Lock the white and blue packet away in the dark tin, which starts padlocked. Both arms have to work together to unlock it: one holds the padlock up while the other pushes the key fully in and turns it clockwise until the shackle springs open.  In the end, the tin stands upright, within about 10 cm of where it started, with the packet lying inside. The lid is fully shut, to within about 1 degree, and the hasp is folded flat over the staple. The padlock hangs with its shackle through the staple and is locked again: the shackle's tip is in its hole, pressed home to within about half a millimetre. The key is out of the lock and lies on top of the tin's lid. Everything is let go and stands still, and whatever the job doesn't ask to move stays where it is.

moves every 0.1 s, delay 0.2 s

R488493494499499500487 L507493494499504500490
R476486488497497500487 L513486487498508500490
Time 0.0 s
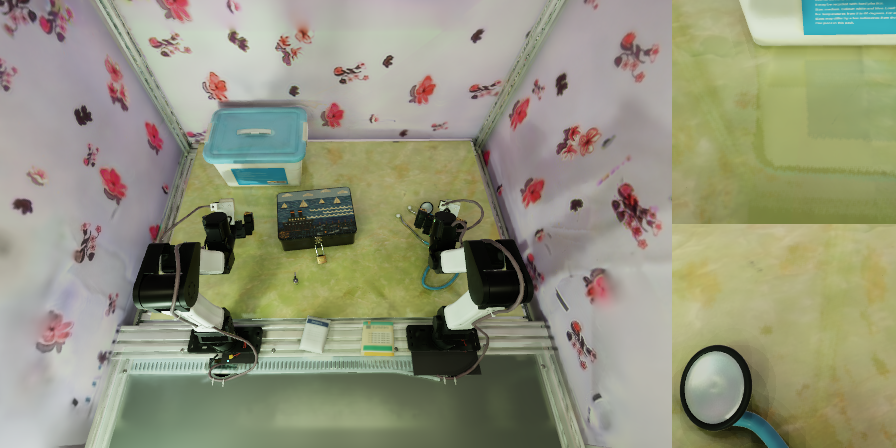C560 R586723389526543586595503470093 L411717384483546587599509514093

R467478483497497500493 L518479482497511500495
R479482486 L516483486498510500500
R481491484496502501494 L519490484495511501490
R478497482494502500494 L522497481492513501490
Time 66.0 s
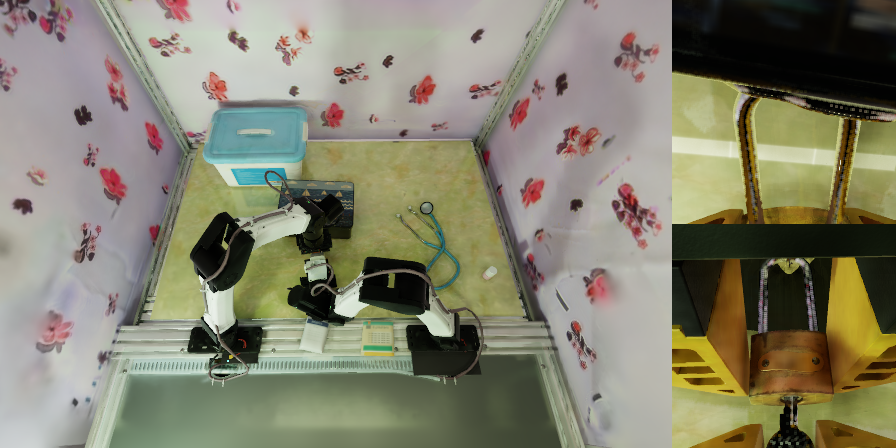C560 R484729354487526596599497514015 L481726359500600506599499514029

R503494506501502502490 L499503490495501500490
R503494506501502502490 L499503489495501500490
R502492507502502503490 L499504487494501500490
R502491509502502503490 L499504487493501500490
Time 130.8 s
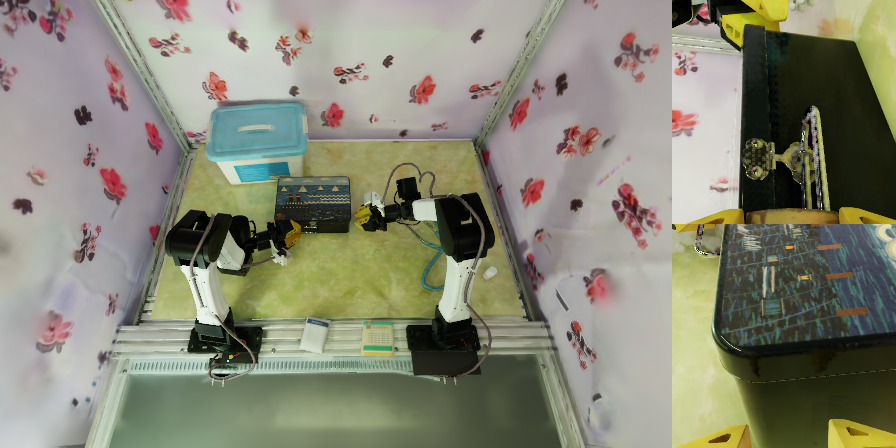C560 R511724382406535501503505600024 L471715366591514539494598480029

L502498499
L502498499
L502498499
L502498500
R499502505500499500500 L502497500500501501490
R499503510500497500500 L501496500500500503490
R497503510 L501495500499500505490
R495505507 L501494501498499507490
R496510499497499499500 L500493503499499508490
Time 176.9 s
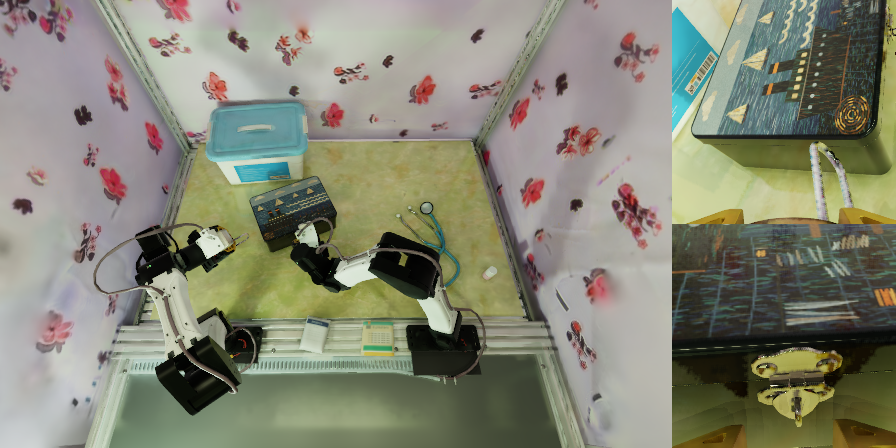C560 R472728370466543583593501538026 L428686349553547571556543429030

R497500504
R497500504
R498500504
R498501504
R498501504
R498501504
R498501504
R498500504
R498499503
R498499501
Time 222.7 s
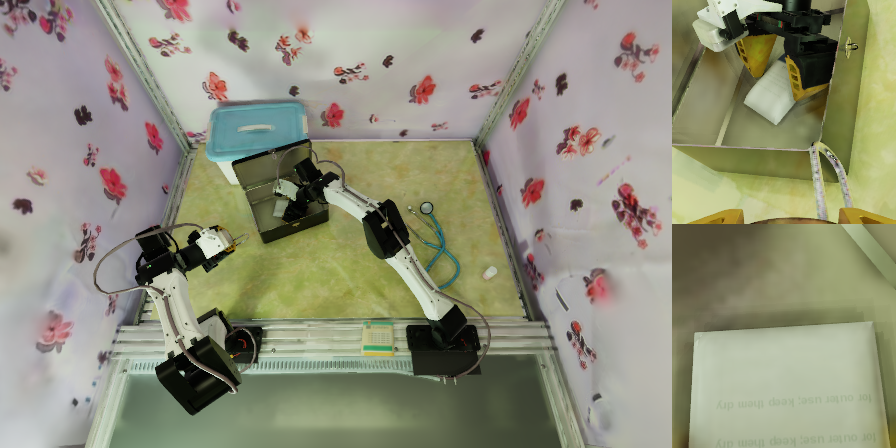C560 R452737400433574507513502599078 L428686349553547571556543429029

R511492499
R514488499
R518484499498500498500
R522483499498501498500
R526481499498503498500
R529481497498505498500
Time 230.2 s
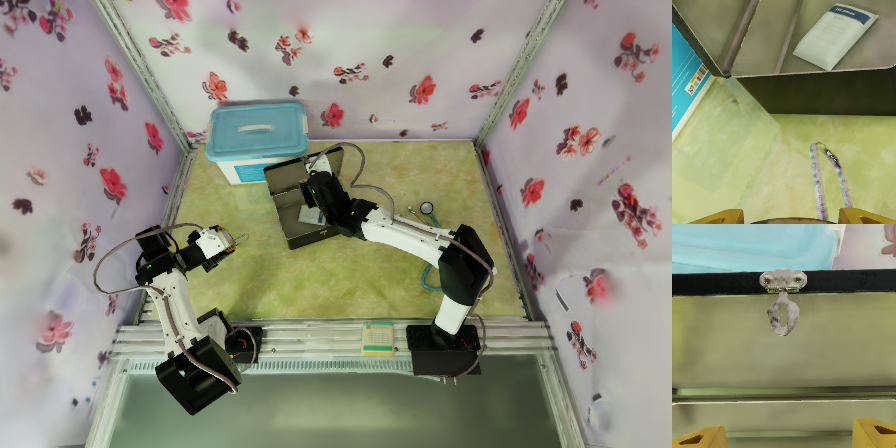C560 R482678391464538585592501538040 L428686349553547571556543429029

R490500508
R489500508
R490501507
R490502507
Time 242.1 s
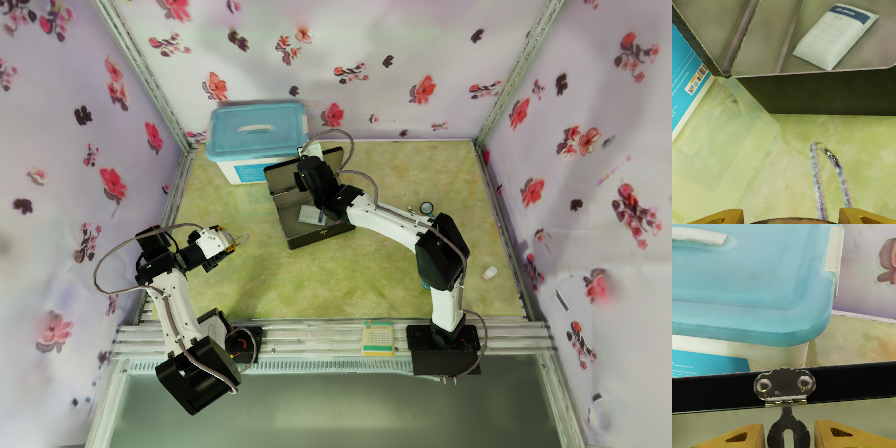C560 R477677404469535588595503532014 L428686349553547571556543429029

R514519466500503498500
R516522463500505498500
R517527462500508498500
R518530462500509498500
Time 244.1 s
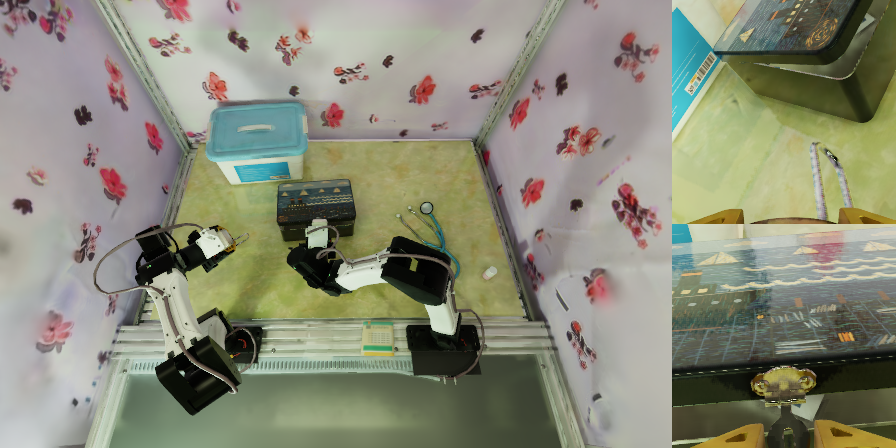C560 R485713371494527596600503506014 L428686349553547571556543429029

R510516496502503497500
R509517496501503497500
R509516495501502497500
R509516495501502497500
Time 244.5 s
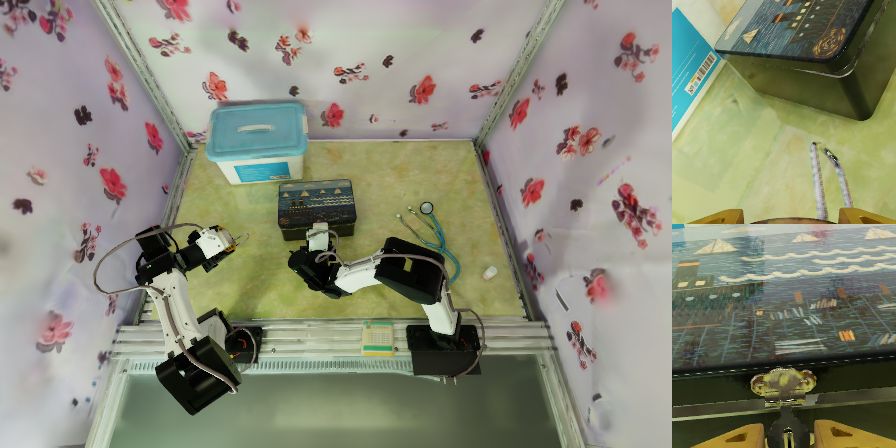C560 R486717371494526596600504505014 L428686349553547571556543429029

R509516495501502497500
R509515495501502497500
R509514495501501497500
R509512495501501497500
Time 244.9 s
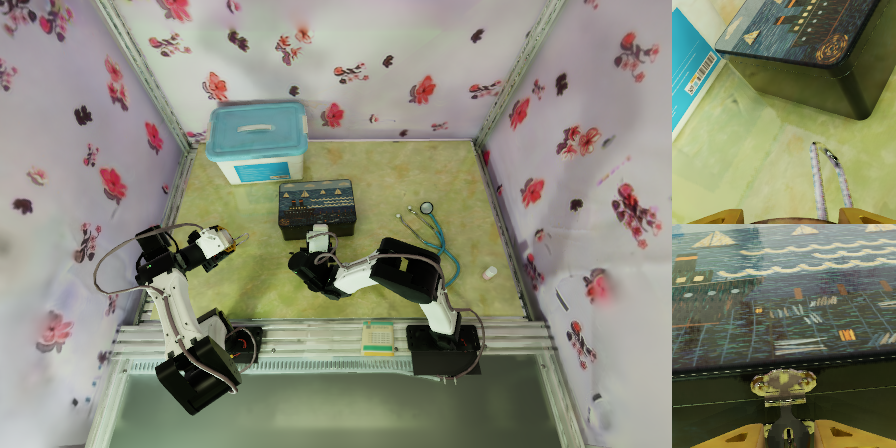C560 R486718371495525597600504504014 L428686349553547571556543429029

R509511495500501497500
R509510495500501497500
R509510495500501496500
R509510495500501497500
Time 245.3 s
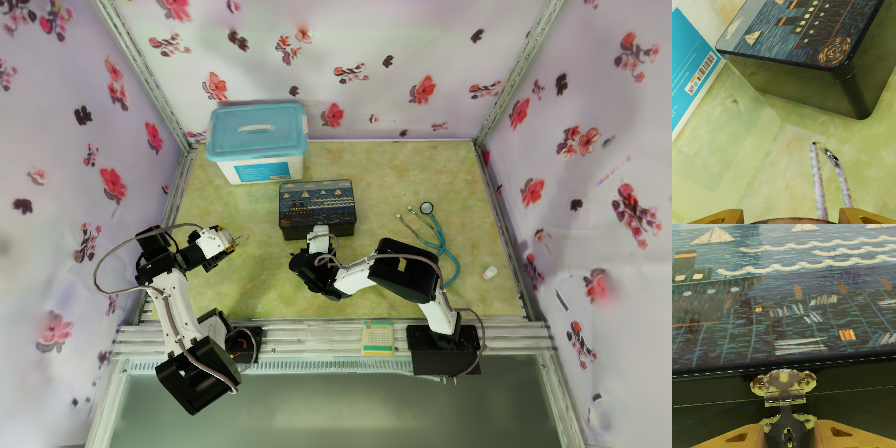C560 R486720371495525597600504504014 L428686349553547571556543429029

R509510495500501496500
R509510495500501496500
R508510495500501496500
R509510495500501496500
R509510495500502496500
R509510495500501496500
R508510495500501496500
R509510495500501496500
R509510495500501496500
R509510495500501496500
R509510495500501496500
R509510495500501496500
R507509496500501497500
R506507497500501497500
R504505498500501497500
R504504498500501497500
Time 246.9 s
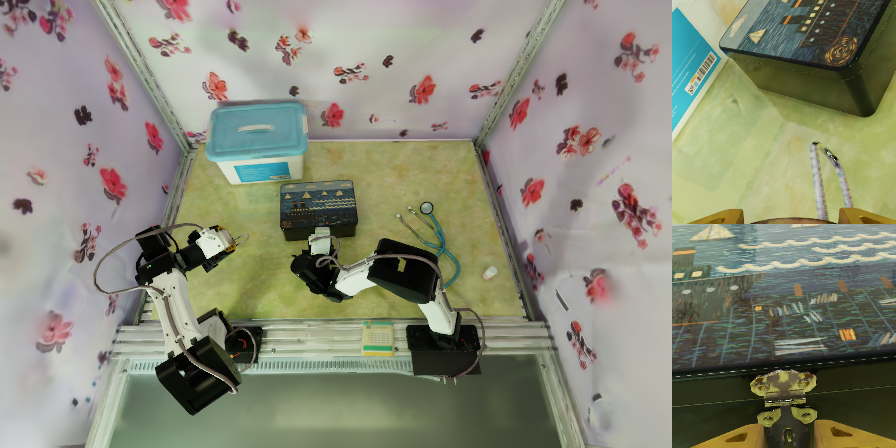C560 R487721370495525597600504504014 L428686349553547571556543429029

R504504498500501497500
R504504498500501497500
R503504499500501497500
R504504499500501497500
R503503499500501497500
R503504499500501496500
R501502498500500498526
R498500498500499500526
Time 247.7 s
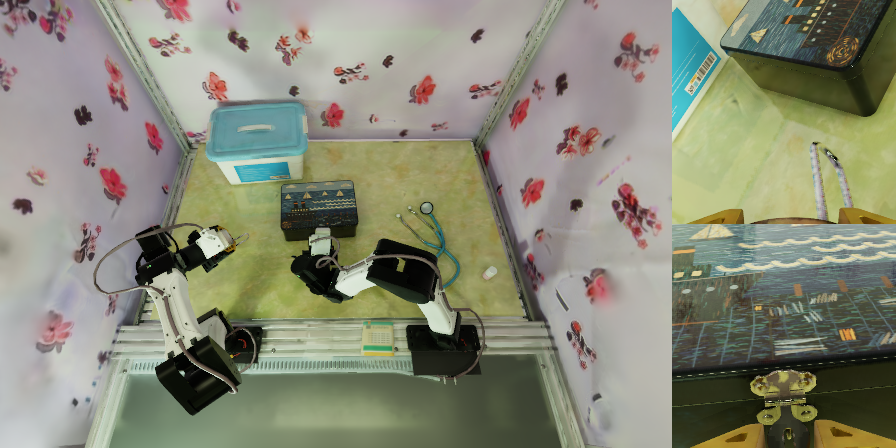C560 R487721370495524597600504504014 L428686349553547571556543429029

R497500498500499500516
R497501498
R497490499496498499500
R497479499493497498500
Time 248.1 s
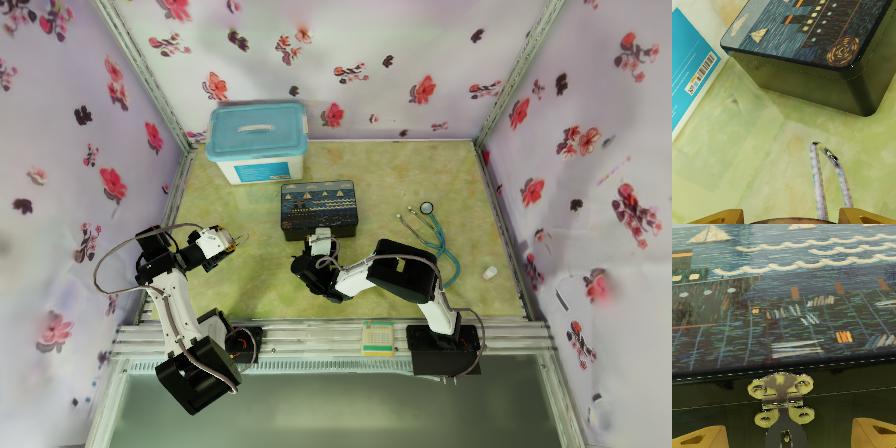C560 R488721370496524597600504503039 L428686349553547571556543429029

R497468500490496496500
R493454502489495498500
R492462501491495500500
R497480500493496499500
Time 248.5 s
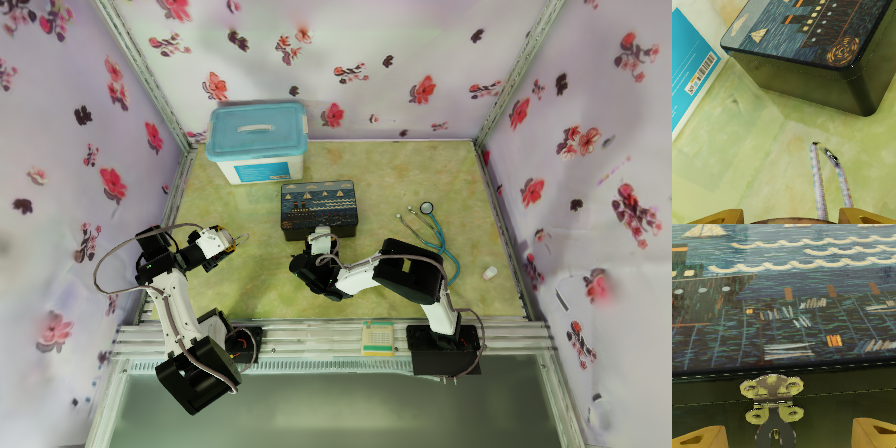C560 R488718369496528596600501504039 L428686349553547571556543429029

R501496500493497497500
R500498500494497497500
R499495501496497499500
R497492502497498501500
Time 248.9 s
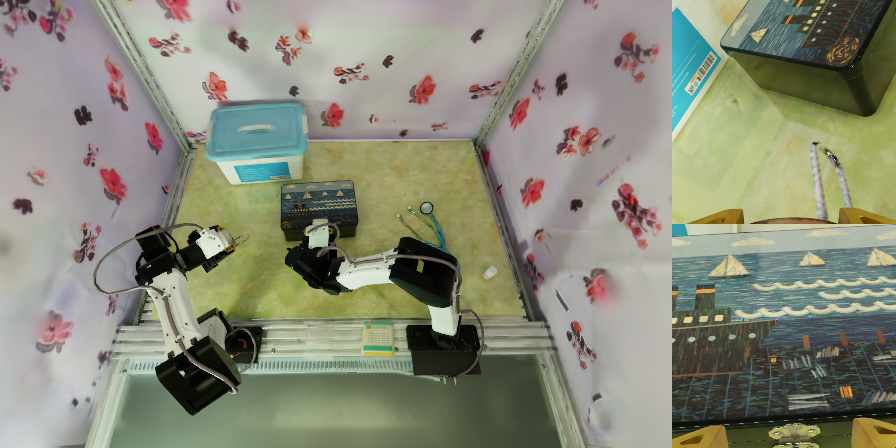C560 R487711369495531595600501505039 L428686349553547571556543429029

R497491502497498501500
R497491502497498501500
R497491502497498501500
R497490502497498502500
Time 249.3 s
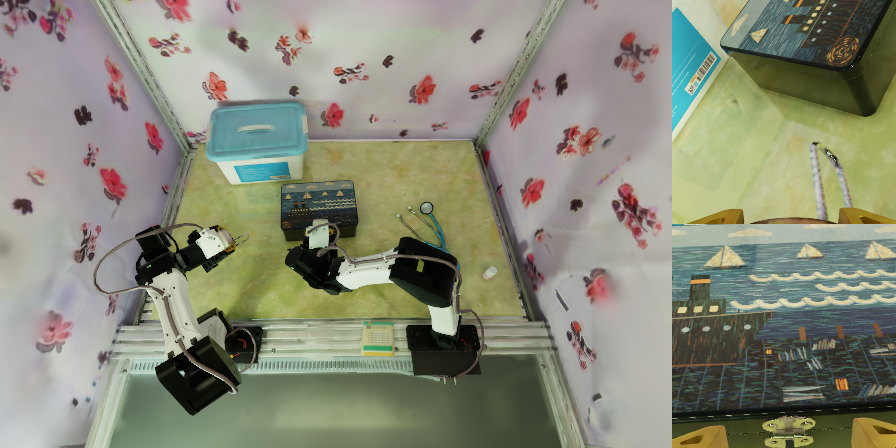C560 R487713369495533594600500506039 L428686349553547571556543429029

R497490503498498502500
R496490502498498502500
R496490503498498502500
R496490503498498502500
R496490503498498502500
R497490503498498502500
R496490503498498502500
R497490502498498502500
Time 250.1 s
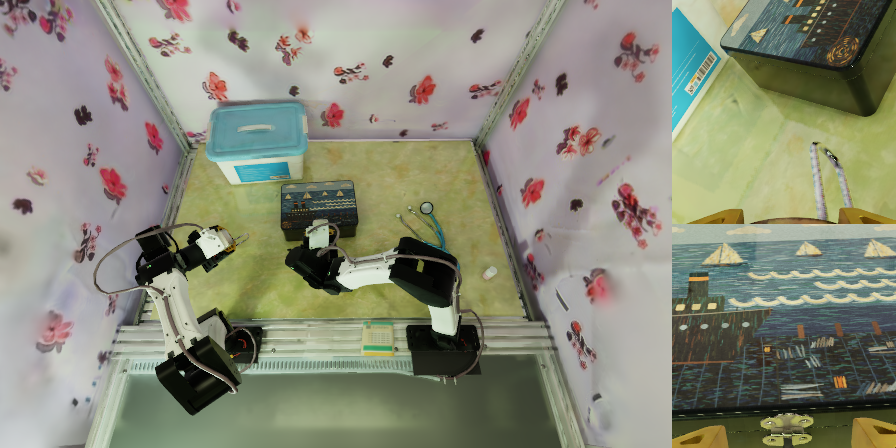C560 R487713369495533594600499506039 L428686349553547571556543429029

R496489501498498502500
R497489501
R497489501
R497488502
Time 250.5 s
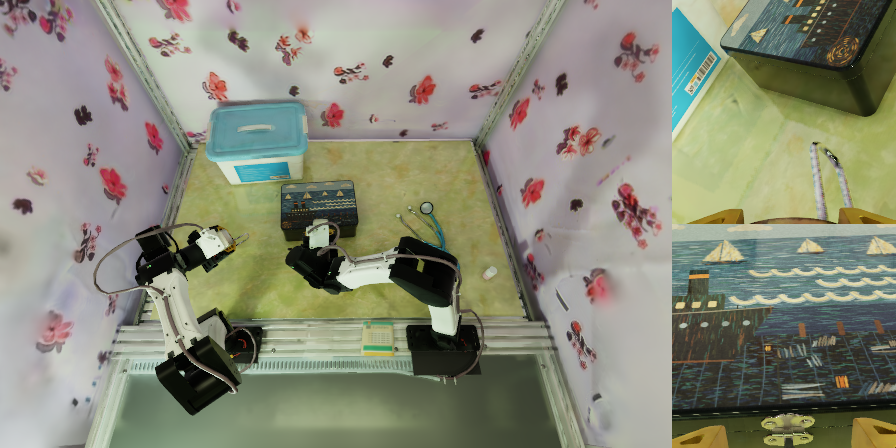C560 R487713369495534594600499506039 L428686349553547571556543429029

R497488502
R497488502
R497488502
R496489508499499502469
R496490513499499502468
R496496515500499501484
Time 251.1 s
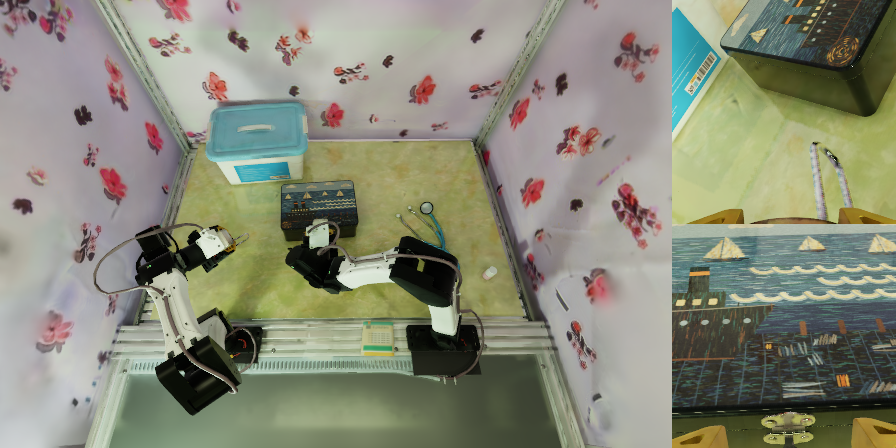C560 R487713369494535594600499506032 L428686349553547571556543429029

R496503513
R494511508
R493519504
R494524502
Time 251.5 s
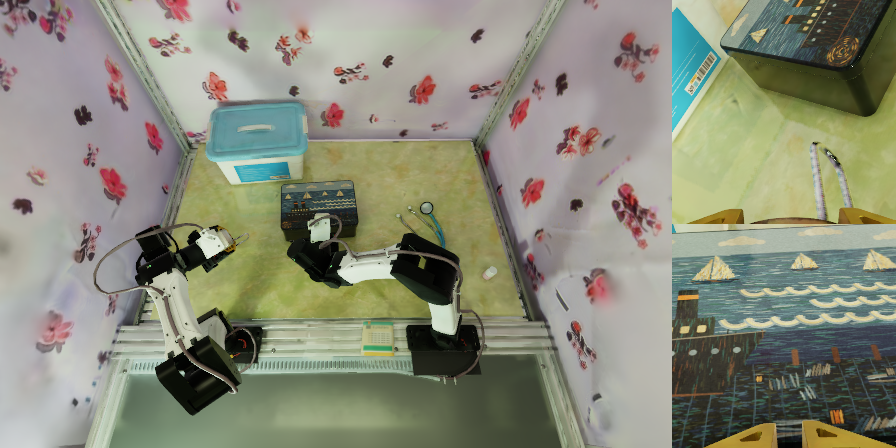C560 R488712373495535594600501505006 L428686349553547571556543429029

R496526501
R498514499
R499503498
R501501491498498498500
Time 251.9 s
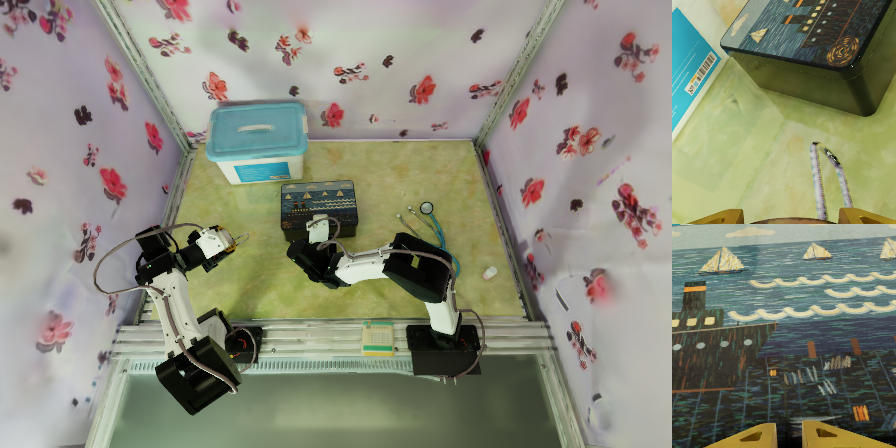C560 R486715374494534594600503505006 L428686349553547571556543429029

R501498485498498498500
R502502484498498498500
R503505484499498498500
R504511489
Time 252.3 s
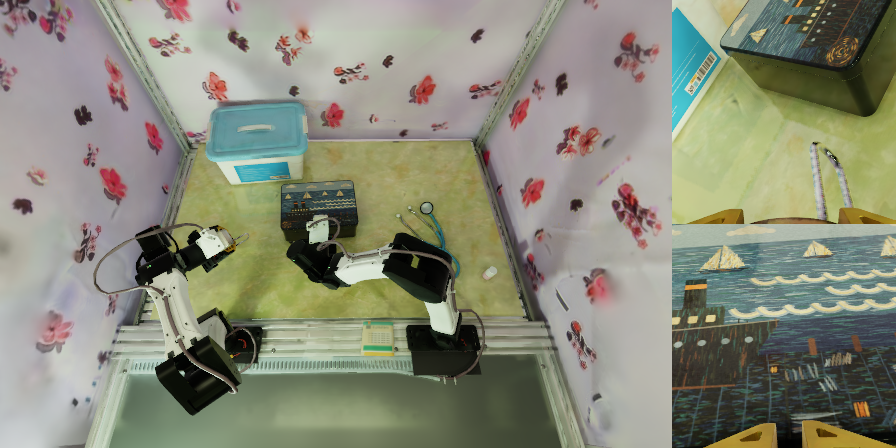C560 R486715373494534594600503506006 L428686349553547571556543429029

R506515493
R503516496
R502519497
R501523496
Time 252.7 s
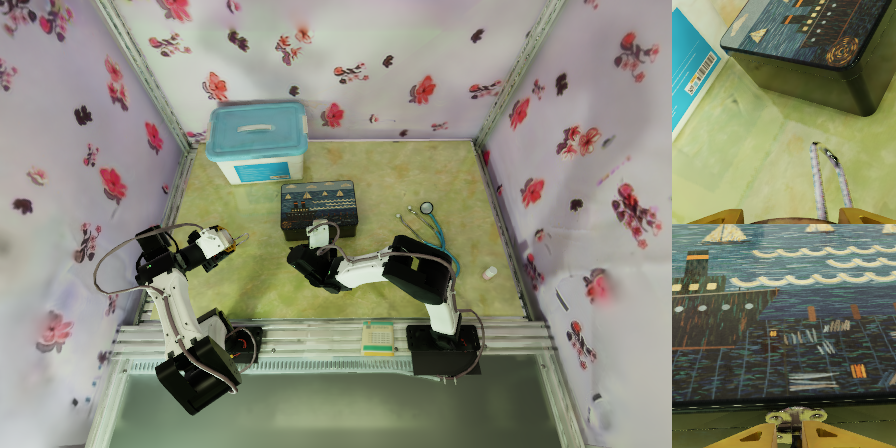C560 R486717370493535593600501507006 L428686349553547571556543429029

R502527495
R502525495
R502523495
R501520495
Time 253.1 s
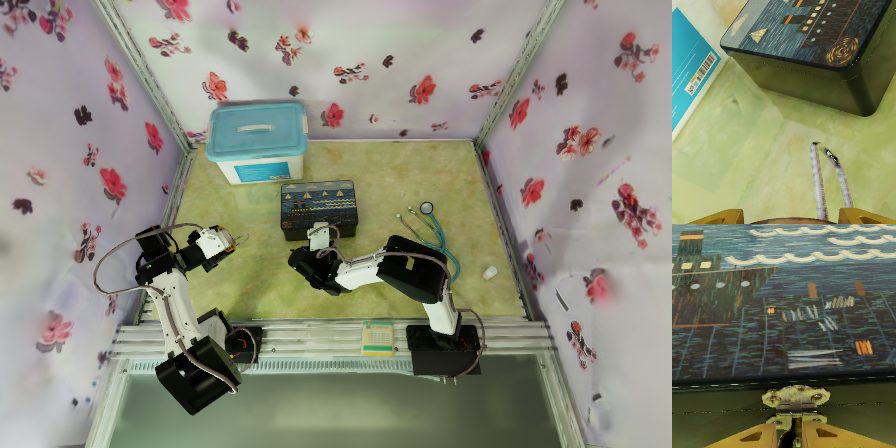C560 R486721370493535593600502507006 L428686349553547571556543429029

R501518496
R501516497
R502516498
R502516500
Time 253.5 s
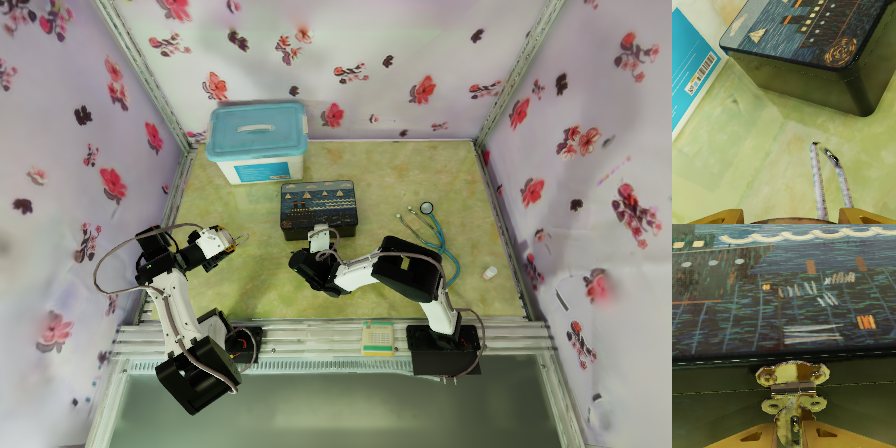C560 R486724371493534594600503507006 L428686349553547571556543429029

R502516502499499497500
R502516503498499497500
R501515503498499497500
R501514505498499497500
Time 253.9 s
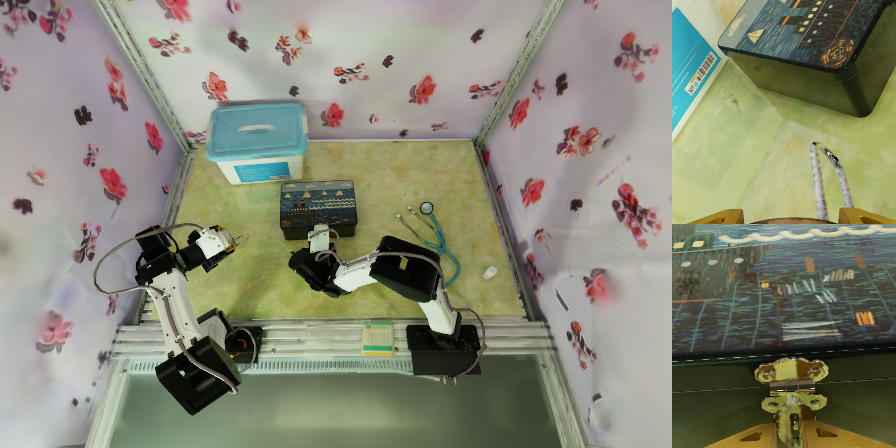C560 R486724371493533594600504506006 L428686349553547571556543429029

R500513505498499497500
R499511505499498497500
R498510504499498498500
R497509504
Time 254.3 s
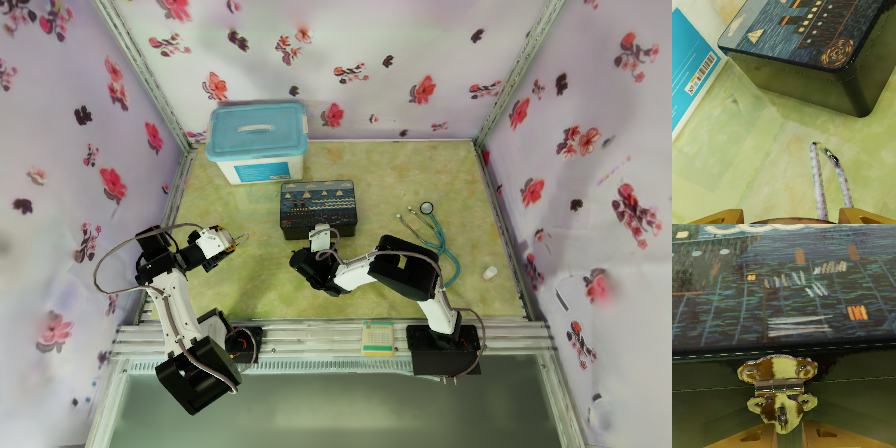C560 R487725372494534594600503506006 L428686349553547571556543429029

R497509504
R497509503
R497508503
R497507503
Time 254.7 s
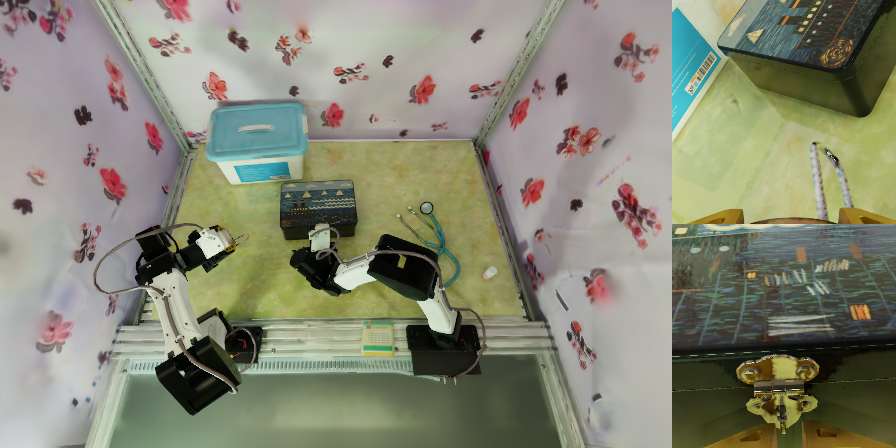C560 R487726372494534594600502506006 L428686349553547571556543429029

R497507503
R497507503
R497506503
R497503502
R498500501
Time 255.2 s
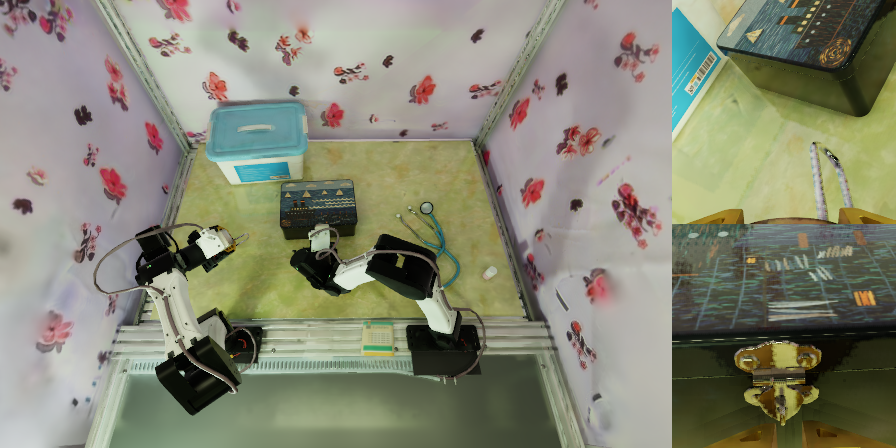C560 R487727373493535594600501507006 L428686349553547571556543429029

R498498500
R498498500
R498498500
R498498500
R498498500
R498498500
R498498500
R498498500
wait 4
R500499492500500500511 L501500500500501500490
R500499483500500500511 L503500500
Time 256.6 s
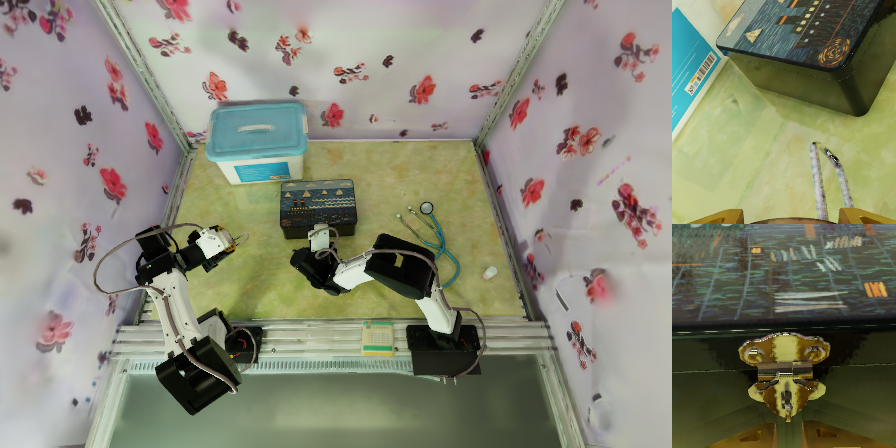C560 R486728373493535593600501507006 L428686349553547571556543429029

R503498478500499500518 L506500501499503499490
R506496473500497499513 L509501502499503498490
R514491477500493498508 L514501503498505496490
R520482482501490498500 L516501504498505495490
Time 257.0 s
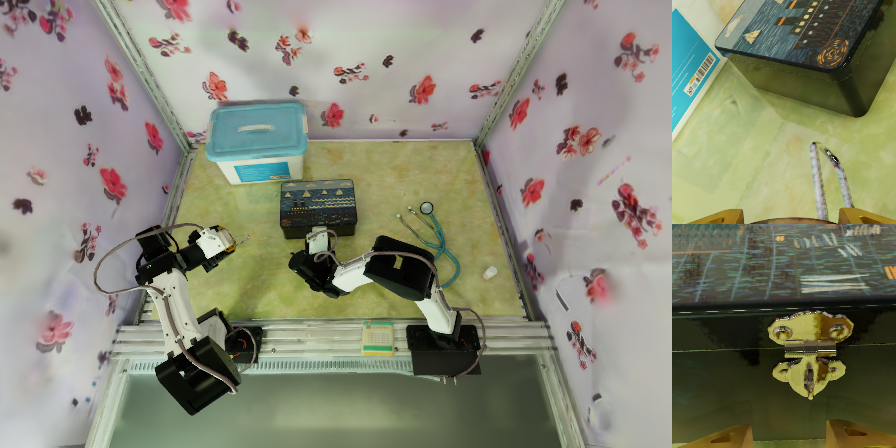C560 R485728371491535593600503509022 L428686349553547571556543429029

R518471489501484501500 L518502505498506494490
R512465493501478503500 L521504506497506492490
R510465496500475502500 L524505507497507491490
R509466497500473502500 L526504508497508490490
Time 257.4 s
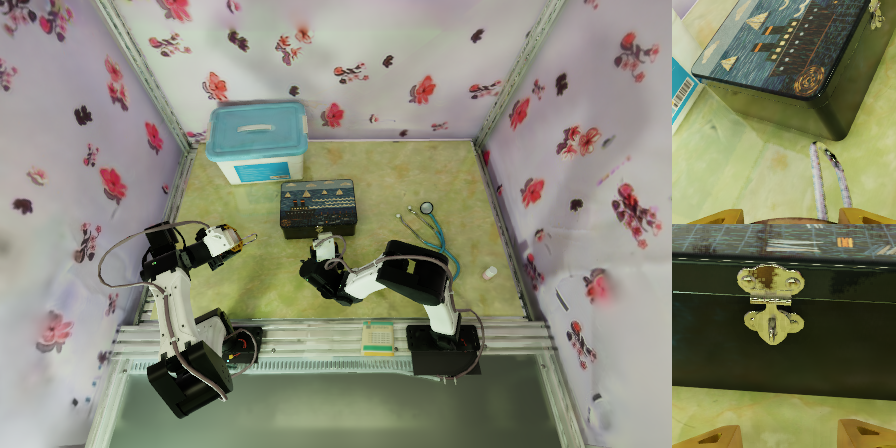C560 R489727365484537592598499518029 L433686349559546566552541425029

R507468494500470501500 L527503509497509490490
R506470490500469500500 L529502510497509489490
R506472488500468500500 L531501510498510488490
R505474485500467500500 L532500510498510488490
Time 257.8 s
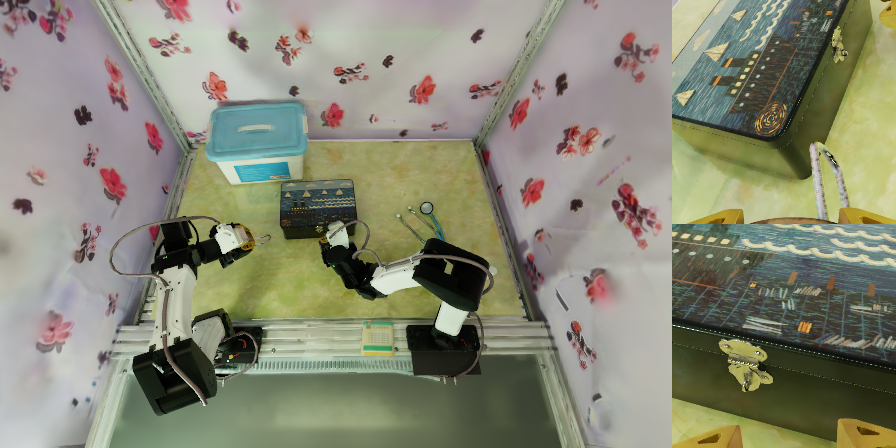C560 R494716366462537585591501541029 L442689351570544556546532417029

R507479483499466498505 L532499510498510488490
R507485479498466496505 L533497510499510487490
R507490477497465495500 L533497510499511487490
R506494474496465495500 L534497510499511487490
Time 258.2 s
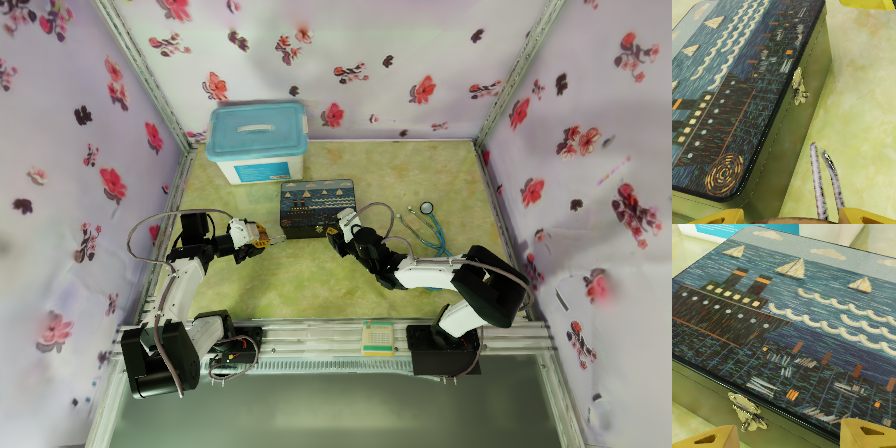C560 R497704368441532574579503562033 L452692354580540545539522411029

R501498474496464495500 L533496510500511487490
R496497474496464497500 L533496509500511487490
R489495475497464499500 L531495508500511488490
R487497476498464500500 L530494508501510488490
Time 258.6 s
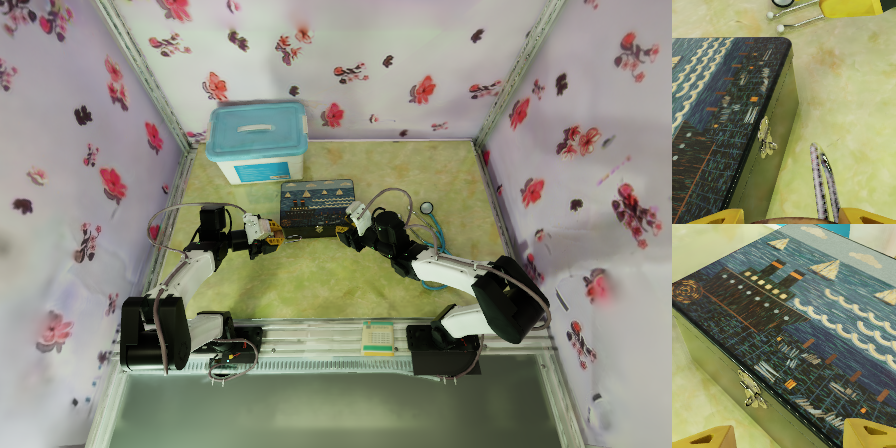C560 R500701367426537556560501580034 L462694357589532533531514406029

R488503477497472500500 L521492506502507491490
R490508477496473499500 L519492505502507492490
R491506478496474499500 L518493504502507492490
R493503483497478500500 L517495503501506493490
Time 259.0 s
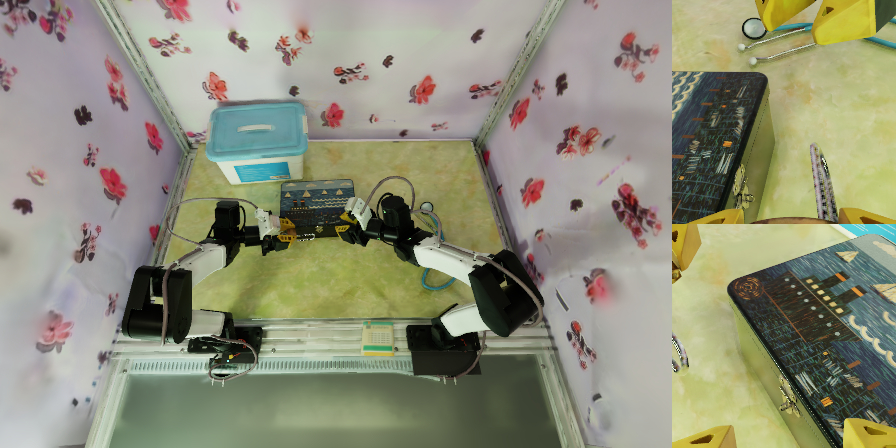C560 R498699366415537537540501592034 L469695359593526525523508403029

R494503483497479500500 L515494504502505494490
R495504481496479500500 L513492503503505494490
R496504482496480500500 L513493503502505495490
R498504483495482500500 L512494503502504495490
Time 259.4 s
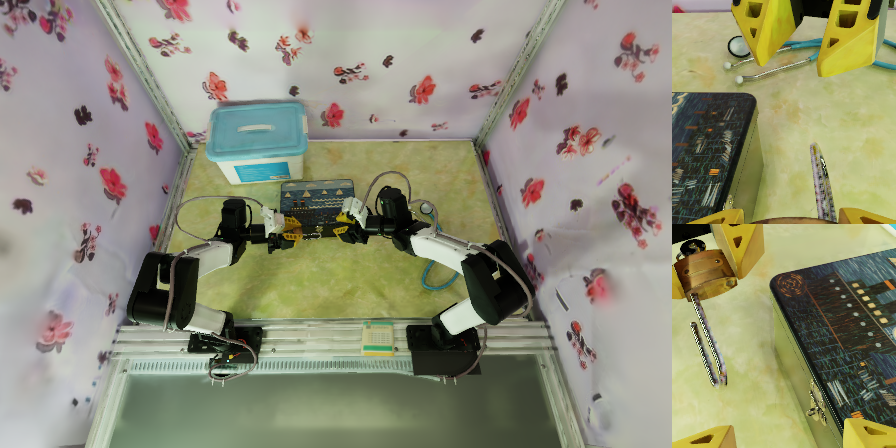C560 R495700364409538519521500598034 L474695360596520519518506402029

R498505481495481500500 L510493503503504496490
R498505482494480500500 L509492504503503496490
R498504482494482500500 L508493504503503496490
R500504481494485500500 L509493504503503496490
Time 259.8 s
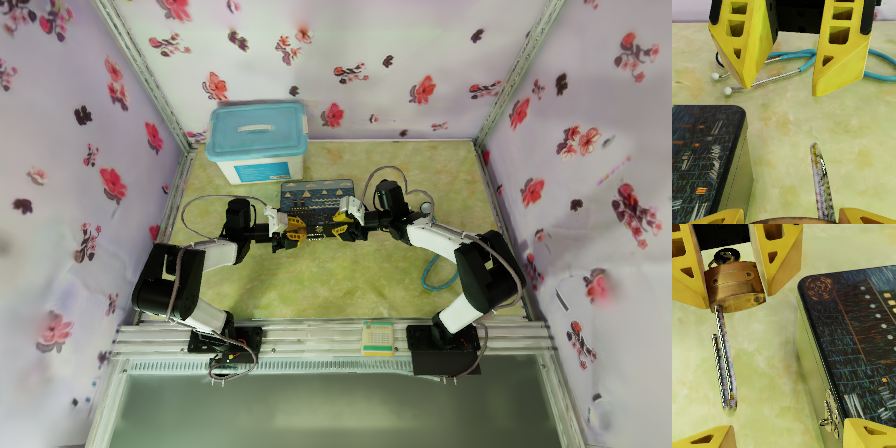C560 R493701363408538506506499600034 L476696360597517515515504401029

R501504480493488501500 L508493504503503497490
R502503481493490501500 L507492504503502497490
R502502483493492501500 L505491504504502498490
R502500485493494501500 L505492504504501498490
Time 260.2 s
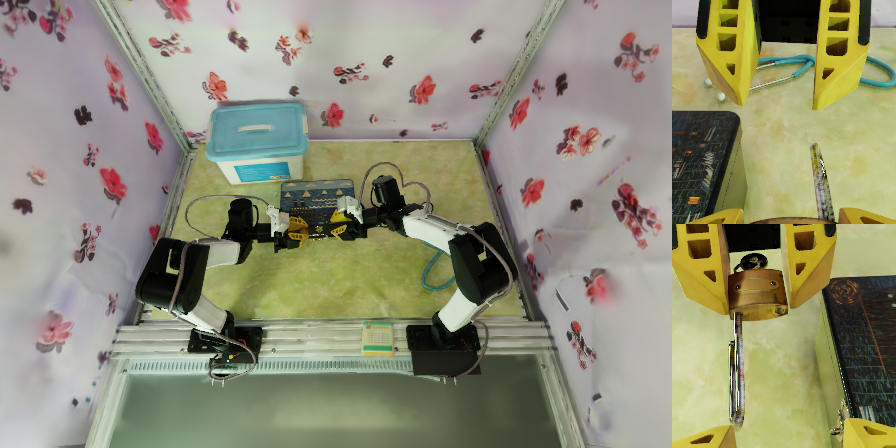C560 R492702362408539497496498600034 L478696360598516513513502401029

R502500486493495501500 L504493504504501498490
R502500487493495501500 L504494504503501498490
R502500487493496501500 L504494503503501499490
R502500487493496501500 L503495503
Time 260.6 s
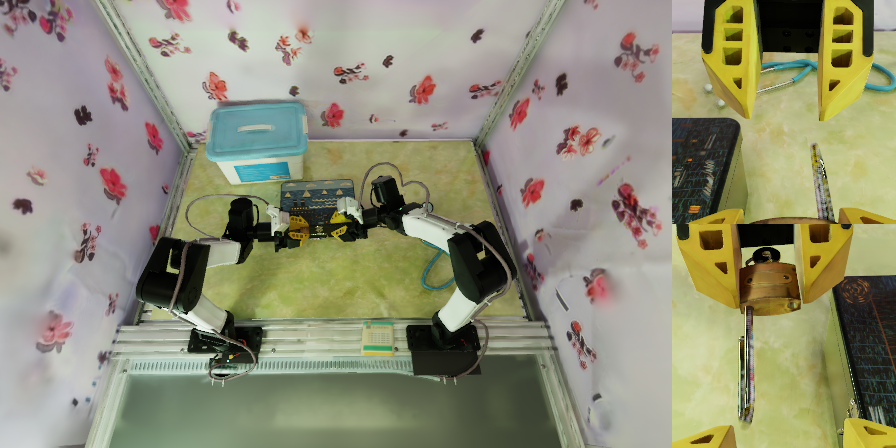C560 R492702361408539494493498600034 L478696361598515513513503401029

R503500487493496501500 L503494503503501499490
R503500487493496501500 L503494503503501499490
R502500487493496501500 L503494503503501499490
R502500487493496501500 L503494503503501499490
R502500487493496501500 L503495503503501499490
R502500487493496501500 L503495503
R502500487493496501500 L502497502
R502500487492496501500 L502498502
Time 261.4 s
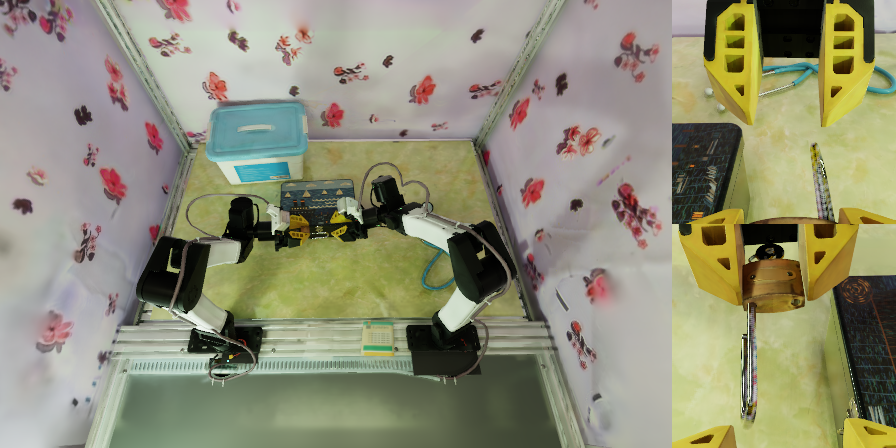C560 R492702361408539494493498600034 L479695361598514513512504401029

R502500489493497501500 L502498502
R501500492495498500500 L502499502
R501499494497498500500 L502499502
R501499495497499500500 L501499502
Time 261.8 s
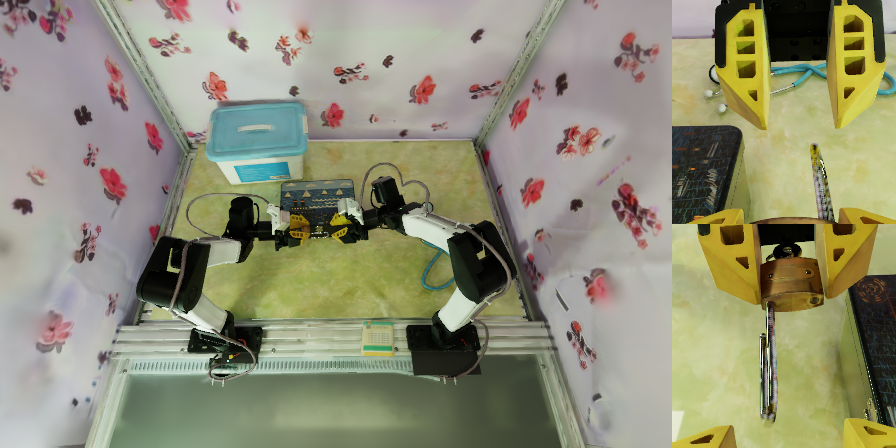C560 R492702359408539491491502600034 L479695361598514512512504401029

R501499496 L501498501
R501499496 L501498501
R501499496 L501498502
R501499496 L501498502
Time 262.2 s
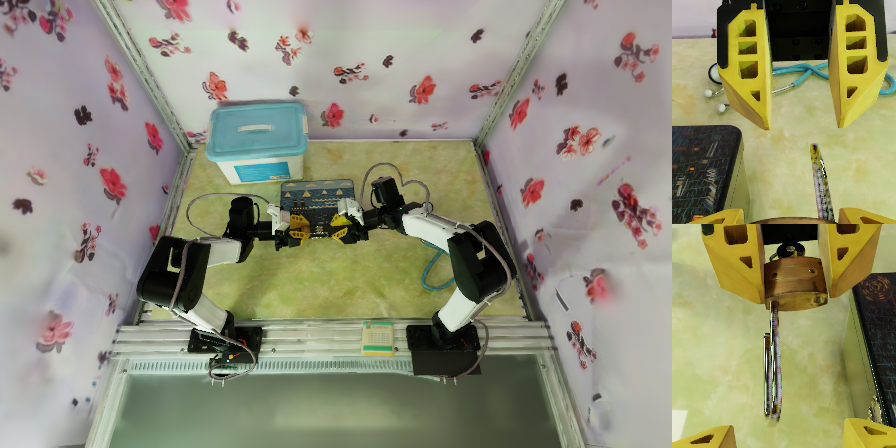C560 R492702359408539490491503600034 L479695361598514512512504401029

R501499496 L501498502
R501499496 L501498502
R501499497 L501498502
R500499498 L501498501
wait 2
